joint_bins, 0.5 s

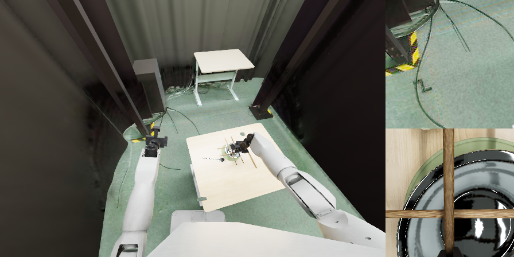R joints -27 -27 36 44 36 17 64, 574 -299 76, -7 30 -95, 98 22 0, 5. L joints -7 8 1 -98 -1 39 0, 590 295 274, 79 10 -61, 0 -99 -15, 89. Torso joints -135. Base. Camera 159 59 999, 57 0 -82, 0 -100 1

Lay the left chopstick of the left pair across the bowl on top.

127 129 128 125 128 130 127 64 128 128 128 128 128 128 128 253 128 128 128 128
